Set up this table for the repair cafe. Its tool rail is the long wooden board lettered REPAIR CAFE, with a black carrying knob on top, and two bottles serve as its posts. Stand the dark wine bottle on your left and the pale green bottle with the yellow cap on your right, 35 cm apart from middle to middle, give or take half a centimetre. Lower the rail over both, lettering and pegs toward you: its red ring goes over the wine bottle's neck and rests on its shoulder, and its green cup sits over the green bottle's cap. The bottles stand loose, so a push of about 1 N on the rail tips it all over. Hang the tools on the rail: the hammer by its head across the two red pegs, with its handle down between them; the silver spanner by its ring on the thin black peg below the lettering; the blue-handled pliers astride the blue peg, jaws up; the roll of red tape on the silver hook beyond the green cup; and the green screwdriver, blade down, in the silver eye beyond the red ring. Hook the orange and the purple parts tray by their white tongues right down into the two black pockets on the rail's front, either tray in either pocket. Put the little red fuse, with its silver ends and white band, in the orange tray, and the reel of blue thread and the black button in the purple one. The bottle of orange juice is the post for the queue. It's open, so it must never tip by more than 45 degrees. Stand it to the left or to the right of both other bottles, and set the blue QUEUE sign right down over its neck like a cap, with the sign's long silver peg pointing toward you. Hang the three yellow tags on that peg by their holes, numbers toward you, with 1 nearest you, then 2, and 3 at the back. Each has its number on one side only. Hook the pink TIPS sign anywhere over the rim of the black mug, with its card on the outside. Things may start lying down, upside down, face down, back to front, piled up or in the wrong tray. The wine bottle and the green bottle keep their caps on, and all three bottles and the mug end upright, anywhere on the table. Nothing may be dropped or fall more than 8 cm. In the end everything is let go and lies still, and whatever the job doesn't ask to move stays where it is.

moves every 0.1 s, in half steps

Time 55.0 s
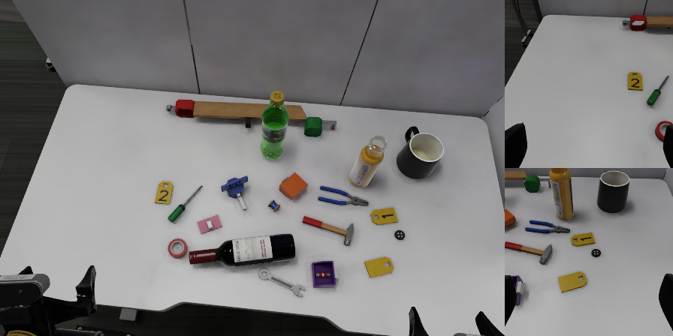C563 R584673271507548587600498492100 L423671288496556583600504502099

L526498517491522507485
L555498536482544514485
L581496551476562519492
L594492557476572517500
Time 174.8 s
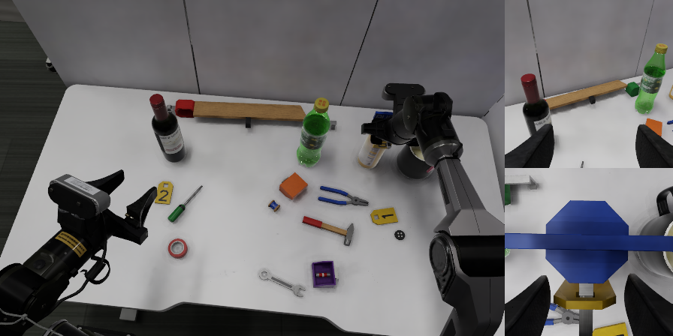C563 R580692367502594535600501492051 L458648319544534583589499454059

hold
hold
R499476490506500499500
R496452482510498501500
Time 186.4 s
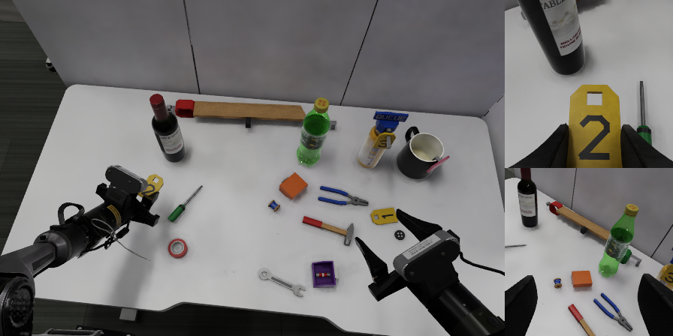C563 R551650300455540580581480555070 L448707340534566567584511447037

R392564503498444450500 L628468426525564507490
R393566511500448452500 L628472424525564507490
R393566515500448454500 L628474424525562507490
R393568517503448455500 L626474424525560505490
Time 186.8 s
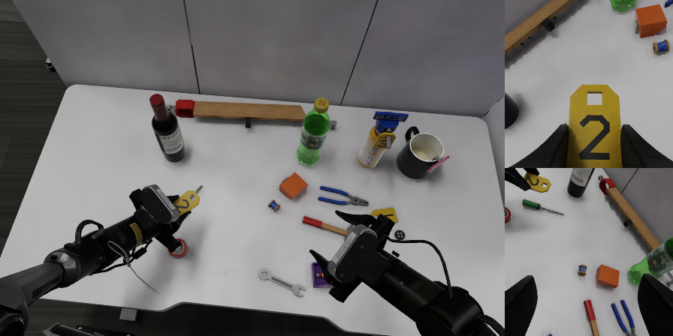C563 R533662302446556563551462577070 L469701328554559560559524423037

R393570517503448455500 L624474423527560505490
R395574519501450456500 L614478426525560505490
R396576521499452458500 L606480429525560505490
R408572521501454462500 L588484443523558503490
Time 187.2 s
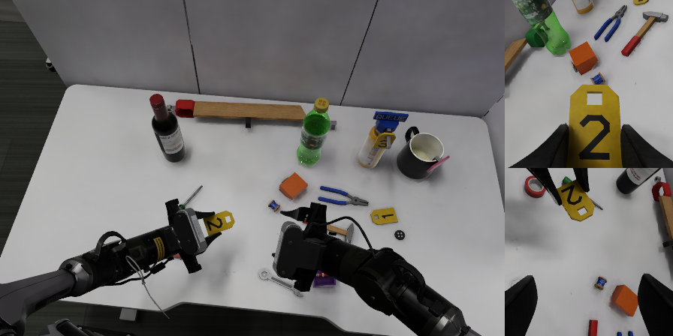C563 R515676306446570547517455588070 L486698317570554547530537412037

R420570520502456464500 L573486455525556503490
R439560515500464470500 L547494470516540502490
R455552510497472476500 L526500481508522501490
R476532501496484484500 L515502488502510500490
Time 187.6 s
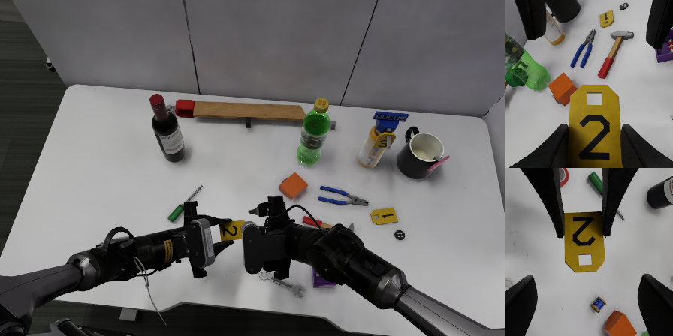C563 R505685310450578538491452587070 L493696314577551537512546412037

R491516495495492493500 L509502493
R499506490496498497500 L509504493
R501502490 L509504493
R503504490 L507502495
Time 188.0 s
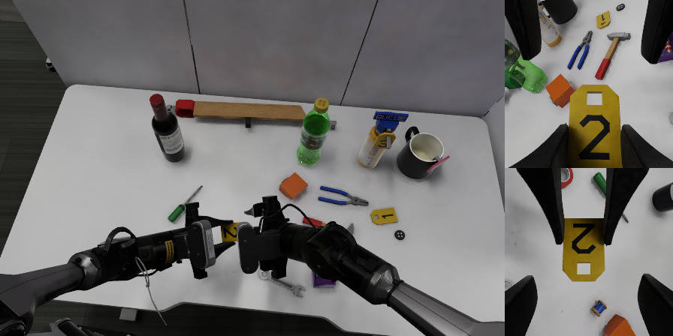C563 R504686310451579536489453588070 L494697313578552536511546412037

R503502492 L504500498
R503502494
R501502494
hold
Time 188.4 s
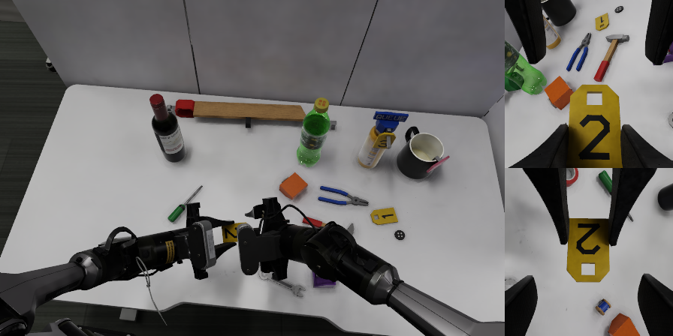C563 R504687309452580535488454588070 L494696313578551535510545412037

hold
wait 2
R495508505
R487516508
R481522512
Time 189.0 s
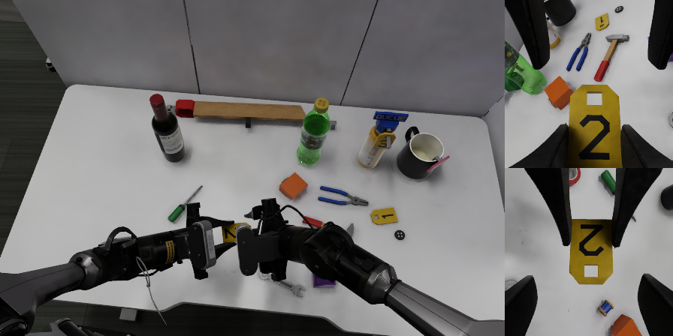C563 R504688309452581534488455589070 L494696313578551535510545412037

R478524517
R476522519
R478520519
R482514514
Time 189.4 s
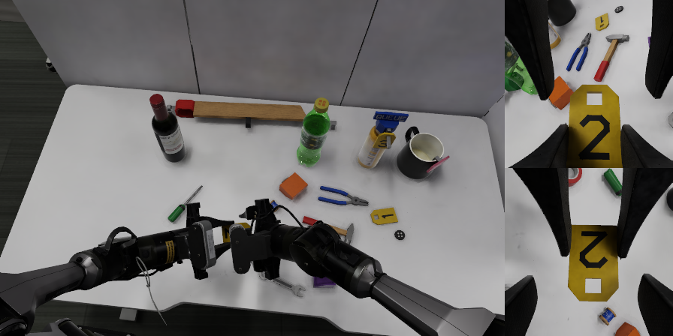C563 R501693311453581534487456589070 L494696313578551535510545412037

R486510514
R486508514
R485508512
R485510512
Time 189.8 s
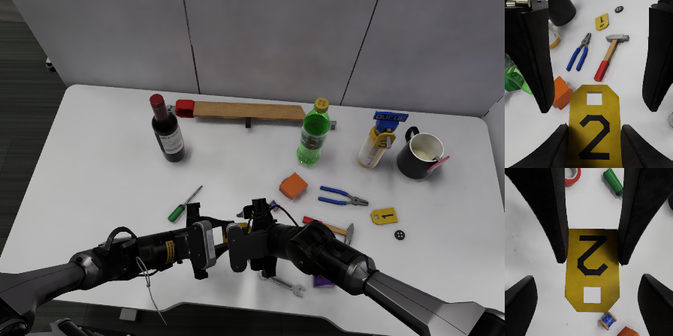C563 R500695312453581534488456589070 L494696313578551535510545412037

R485510512
R487508512
R489504509
R491500509
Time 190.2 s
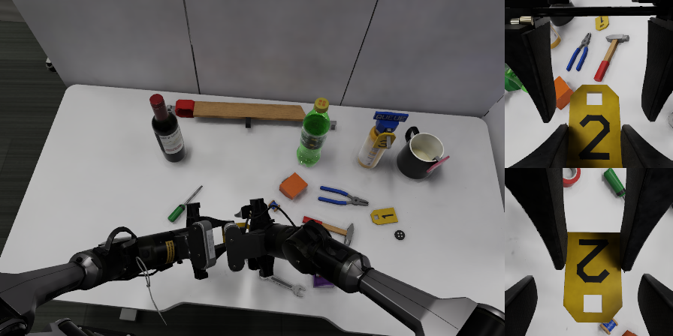C563 R499696312453581534488456589070 L494696313578551535510545412037

R493498507
R495498507
R495498507504500502460
R495500507504500502460
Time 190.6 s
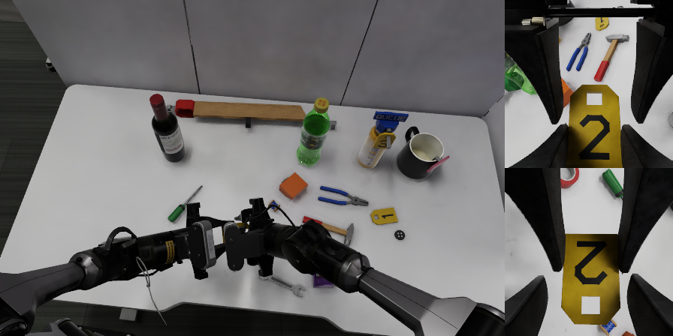C563 R498696313452581535488455589046 L494697313578551535510545412037

R495500505502500502472
R498502502500500500490
R498502500500500500490
R498500500500500500490
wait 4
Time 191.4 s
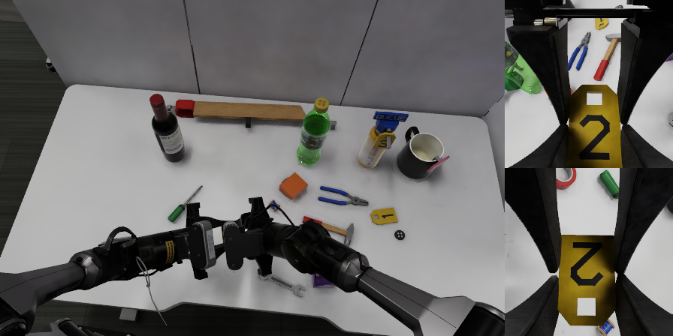C563 R498696313452581535489455588037 L494697313578551535510546412037

L502498500500500500524
L502498500500500500524
L502500500500500500516
hold
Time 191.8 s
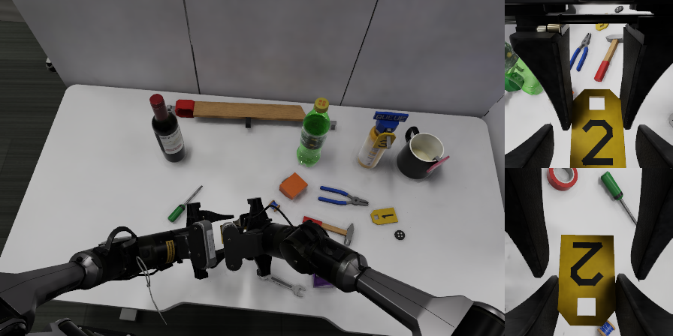C563 R497697313452581535488455588037 L494696313578551535510546412059

hold
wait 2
L487494495
L477488493
L469484490
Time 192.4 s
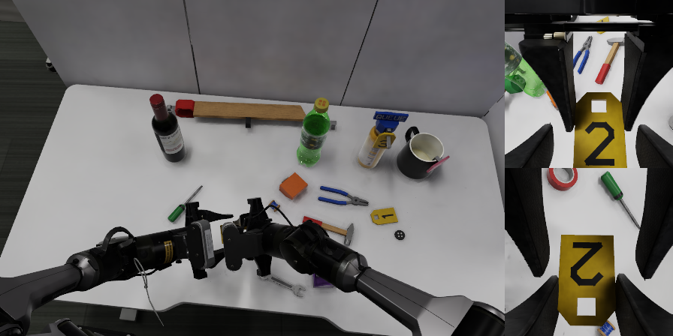C563 R497697313452581535488455588037 L493694313579550535510546412060

L462486484
L461488481
L466490482
L470492484
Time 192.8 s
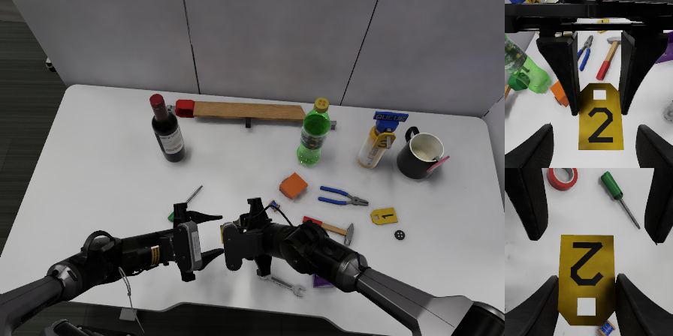C563 R497697313452581535488455588037 L488691311579550536510546412060

L474494485
L478496487
L478498487
L480498486
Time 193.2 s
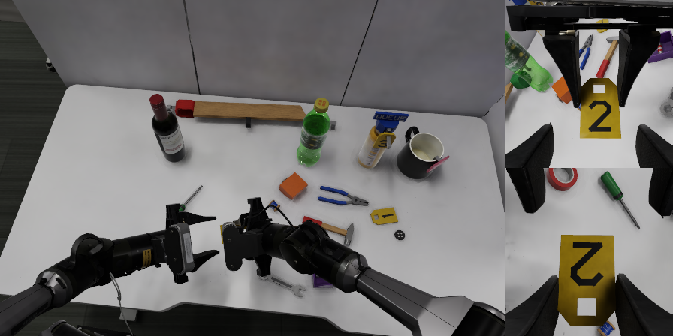C563 R497696313452581535488455588037 L485690310579550536510546412060

L480496486
L485500490
L489502491
L491506493
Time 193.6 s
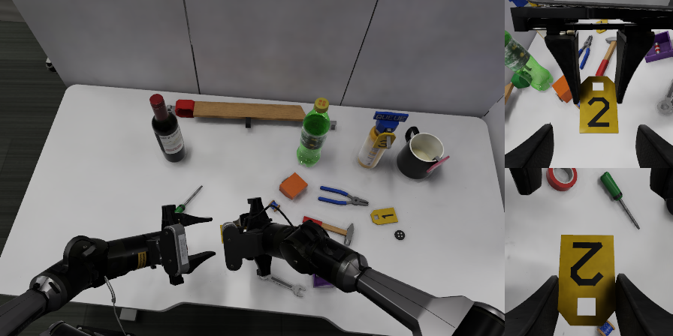C563 R497696313452580535488455588037 L484689309579550535510546412060

L493506495
L493506495
L493506495
L496504497
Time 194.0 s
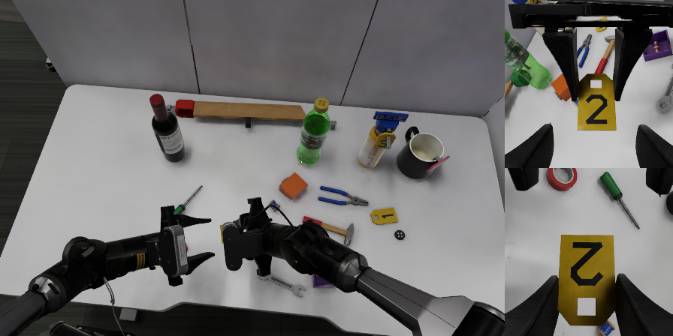C563 R497696313452580535488455588037 L484689308579551535510546412060

L498502498
hold
hold
R530500515512488480490 L479476509504490498500
R560498527523474459490 L460450519510482497500
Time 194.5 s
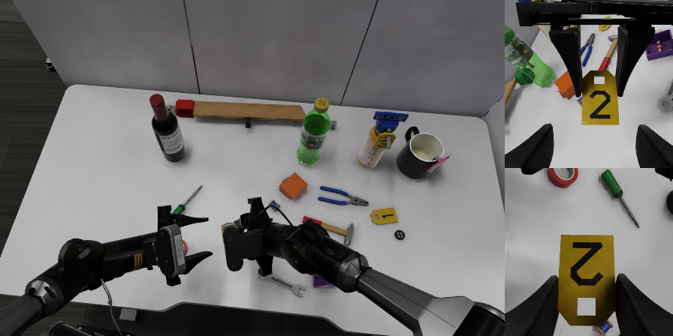C563 R499696314454582536483453587037 L481687309578550538513547413060

R596496541531466442490 L451424542517470490500
R617494550534462435490 L451408560525460487500
R630494557534462435490 L452392572528454481500
R634494558533462438490 L447386579527448477500
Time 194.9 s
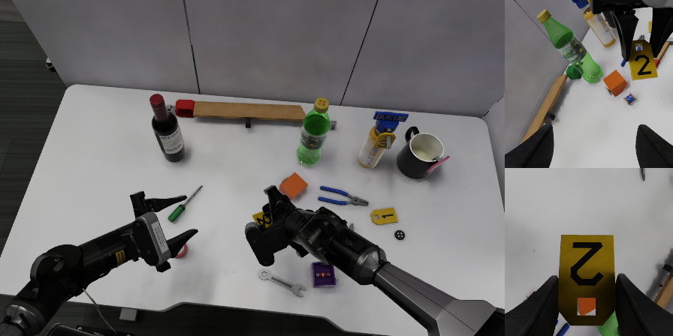C563 R517694322473586544451448570037 L474673317571538559533556424060

R636496556531462438490 L438384574523444471500
R637500552529464438490 L432382569520440469500
R637500552527464438490 L422390556510438465500
R637500552527464440490 L416396542501438460500
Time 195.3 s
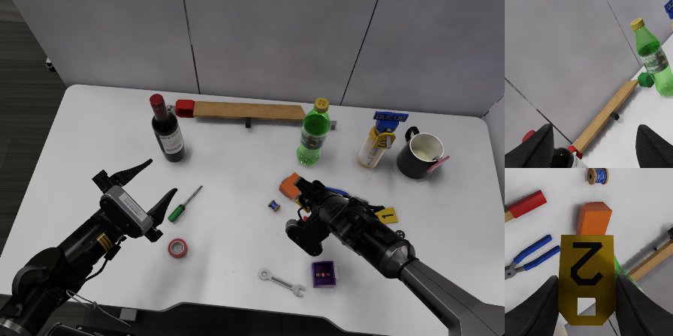C563 R539693332491583555424459550037 L463656327553520583565553446060

R632496557527464442490 L424422519484446454500
R628494557529464444490 L434446502472454451500
R624494561527464444490 L465476476456470451500
R623494564528464446490 L491498457446486450500
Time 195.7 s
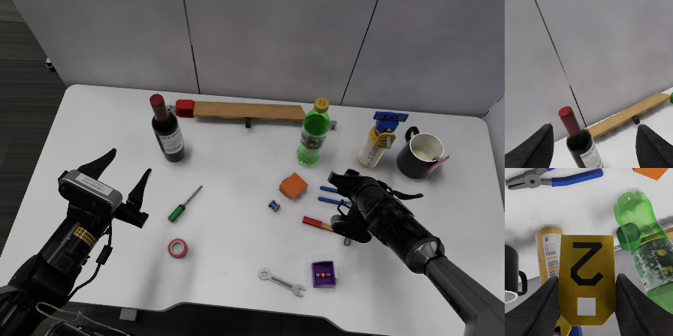C563 R561691342504574567407478529037 L454647327535521591588525460060

R609496567524466449490 L516510448449504460500
R597500569521468453490 L534512446458514469500
R566508563512476466490 L530504462476514483500
R543508559506486481490 L518498480489510493500
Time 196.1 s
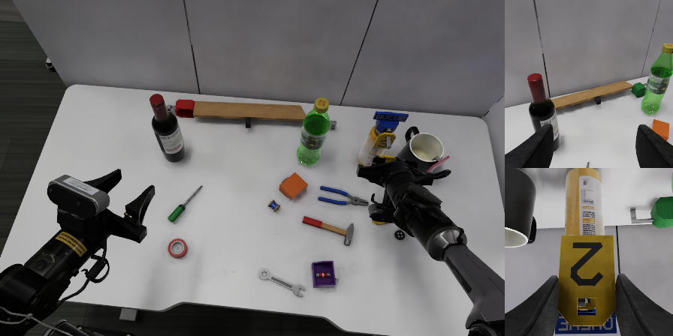C563 R577690353509564576401498513037 L457650319542534584589500455060

R519504540503492492490 L509494493498506498500
R506506519 L508490497
R501508506 L504490498
R502510504 L502490500
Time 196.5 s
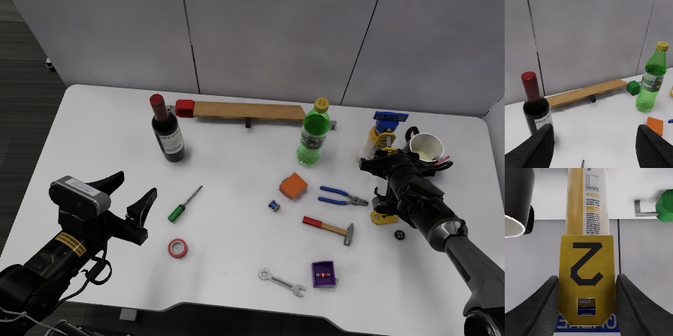C563 R578689356508563577401500511037 L457649319544534583589499454060

R502510504 L502490500
R502510504 L502494500
R500508502
R500504502
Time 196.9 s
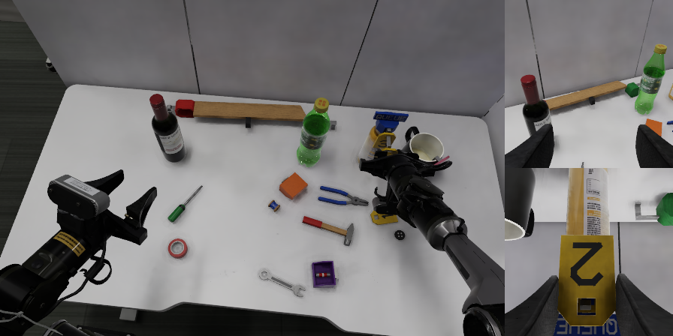C563 R578691356508564577401500510037 L458648319544533583588499453060

hold
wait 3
R500500502
R502500504
R503500506
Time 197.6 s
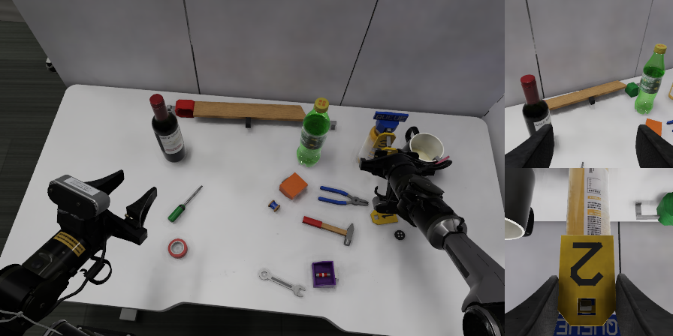C563 R578691357508564577401500510037 L458648319544533583588499453060

R501500506
R501500506
R501500506
R501500506
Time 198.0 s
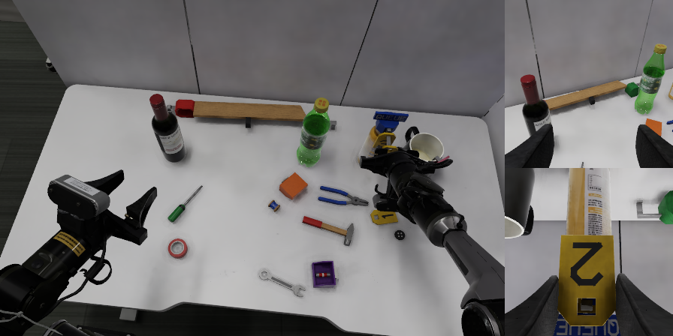C563 R579691358508564577401501510037 L458648319544533583588499453060

R501500506
R501500506
R499500506
R499500510
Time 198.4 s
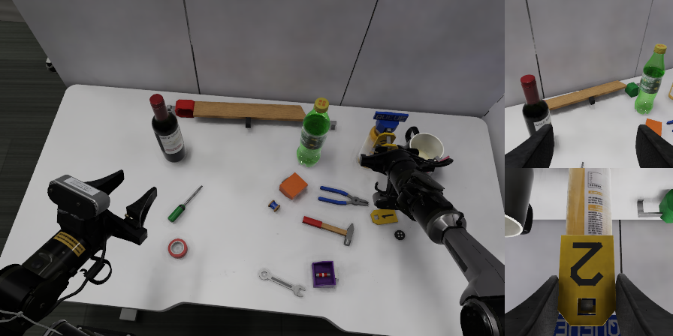C563 R579691359508564577401501510037 L458648319544533583588499453060

R499500512
R501500512
R501500506
hold
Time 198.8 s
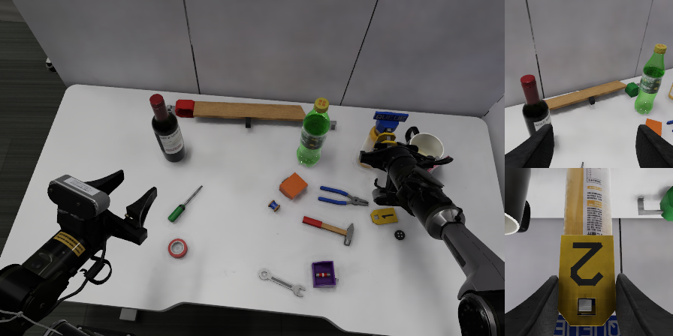C563 R579691361508564577400500510037 L458648319544533583588499453060

hold
hold
R502502500
R502502502
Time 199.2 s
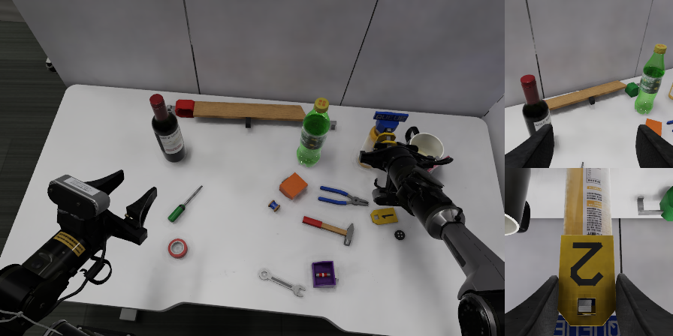C563 R579691361508564577401500510037 L458648319544533583588499453060

R501502506
R501500510
R501500512498502502490
R501500512
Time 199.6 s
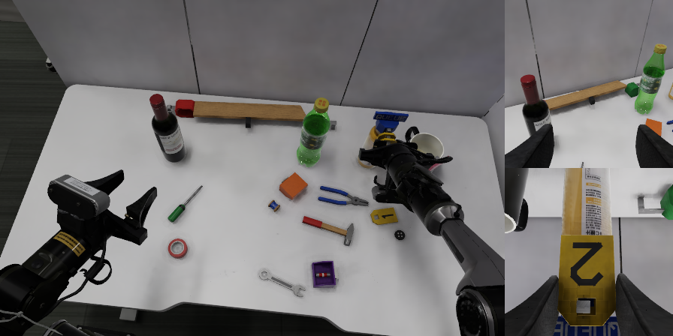C563 R578691363507564577401500510037 L458648319544533583588499453060

R503502506
R504502502
R504504500
R504506500
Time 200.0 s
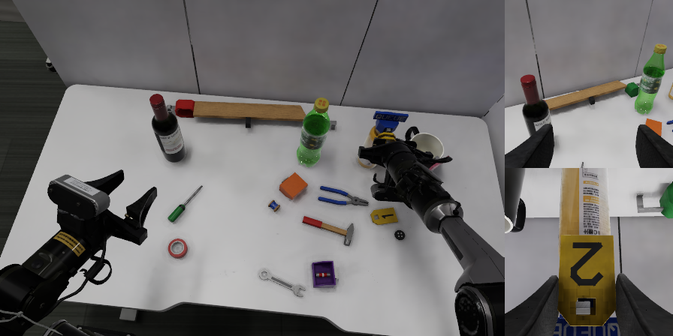C563 R578691363507564576401499510037 L458648319544533583588499453060

R504506500
R504502498
R504502498500500498516
R504500498500500498516
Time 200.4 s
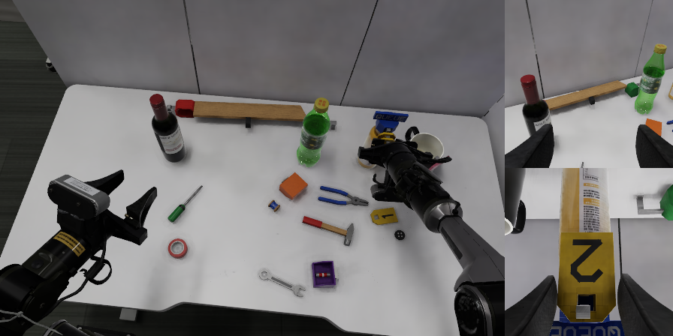C563 R578692363507564576401499510042 L458648319544533583588499453060

R504500498500500498510
hold
hold
hold
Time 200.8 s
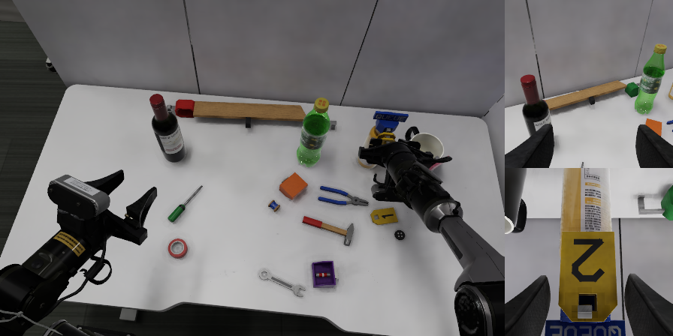C563 R579691364507564576400500510052 L458648319544533583588499453060

R500494482504494503500
R498488468507490507500
R494484468509490509500
R491480473509488509500
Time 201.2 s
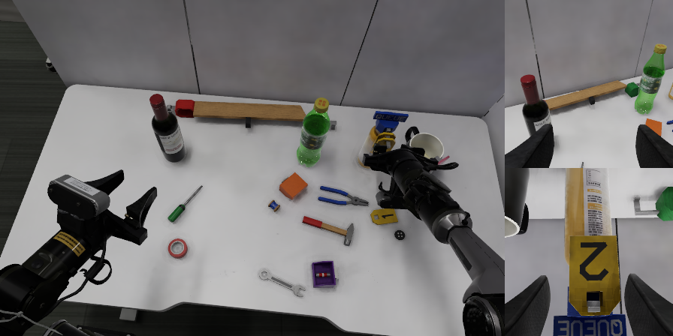C563 R579690359503563578400497507052 L458648319544533583588499453060

R489482475507488509500
R489486477507490507500
R490486481505490507500
R490486483505492505500
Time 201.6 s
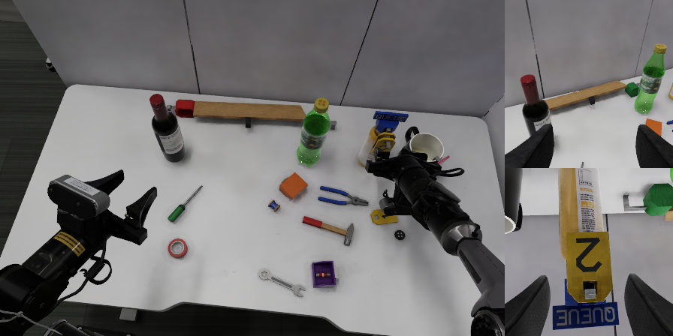C563 R579689356498560580400494502052 L458648319544533583588499453060

R492486483505492505500
R492488483505492505500
R492490487503492506500
R493492491503494506500
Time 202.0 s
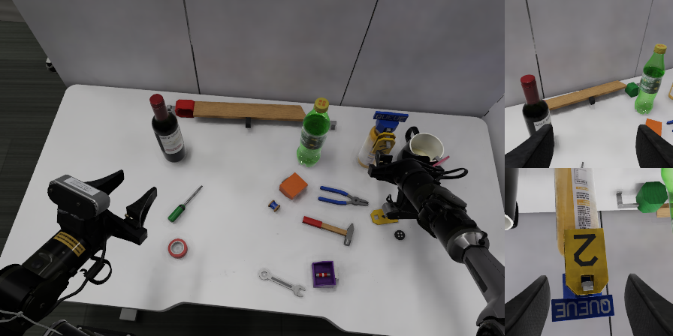C563 R578687354495559581400492499052 L458648319544533583588499453060

R491494495
R492496497
R494496499
R494496499
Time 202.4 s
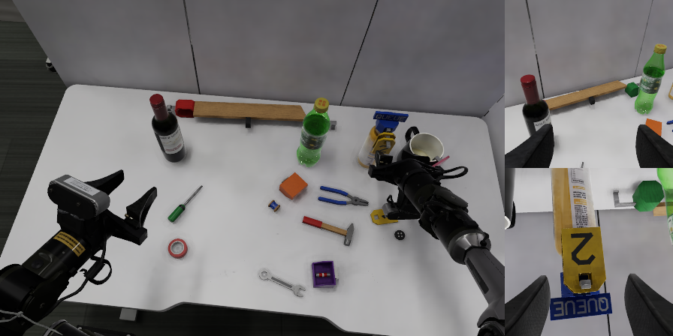C563 R578687353493558581400490498052 L458648319544533583588499453060

R496498498
hold
hold
hold
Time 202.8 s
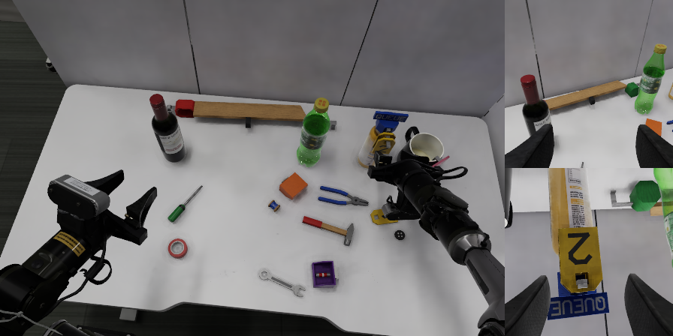C563 R577687353492558581401490497052 L458648319544533583588499453060

hold
R516482486502514504511
R533464470503528506511
R555478459495550511505
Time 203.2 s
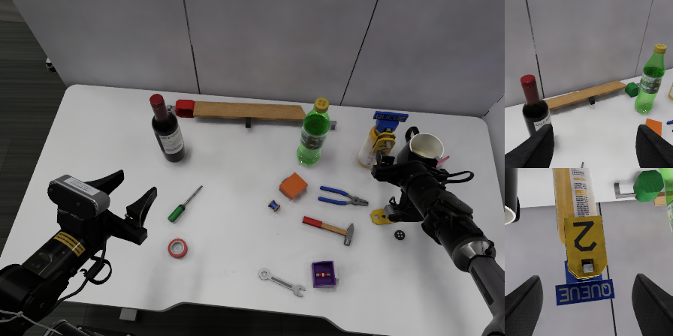C563 R580683351497556583401488505062 L458648319544533583588499453060

R571502453486564516500
R569530451476570521500
R562544448471572524500
R550552448469572526500
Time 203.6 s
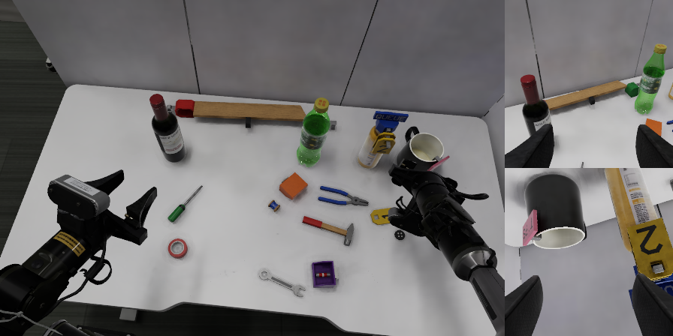C563 R591686342521566572412481544062 L458648319544533583588499453060

R538550449467570526500
R523554455465568528500
R509558455463566529500
R489562459459564531500
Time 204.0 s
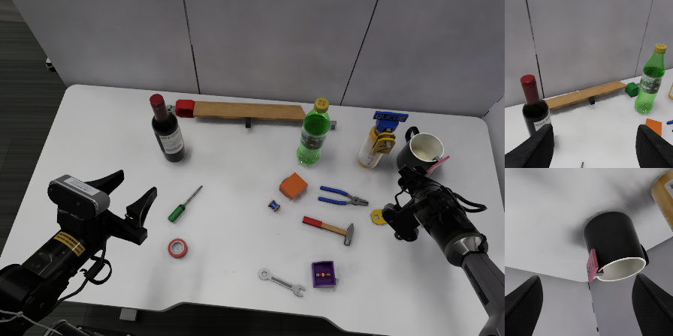C563 R595694335532582548438480576062 L458648319544533583588499453060

R475562463457562531500
R457568477456558534500
R444574487454556536500
R442584505462548533500
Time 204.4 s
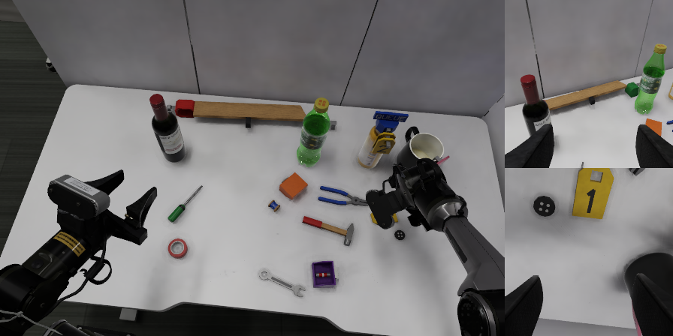C563 R589705333526595518469491595062 L458648319544533583588499453060

R448592516467542528500
R466584516478528519500
R483574510487516510500
R494544503493508505500
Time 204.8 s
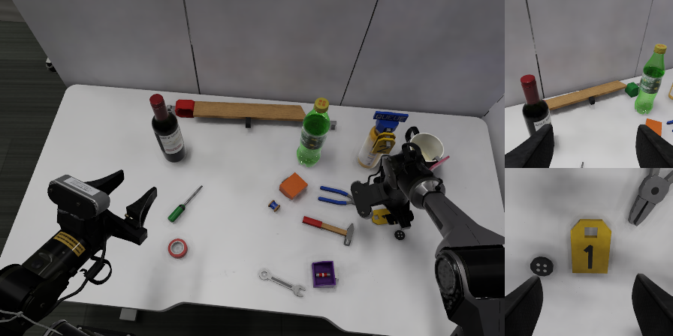C563 R584718334518598503484500599062 L458648319544533583588499453060

R498522504
R498508504
R498504504
R498504504
